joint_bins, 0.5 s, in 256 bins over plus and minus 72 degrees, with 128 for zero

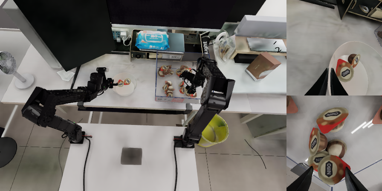R joints -10 101 70 -59 0 -58, 308 -357 49, -3 0 -100, 75 -66 -2, 53. L joints -24 83 29 19 0 -22, 346 149 57, 73 -35 -59, -18 -93 32, 5. Camera -177 -49 890, 46 0 -89, 4 -100 2

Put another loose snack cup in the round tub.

129 127 131 123 128 129 37 128 128 128 128 128 128 0
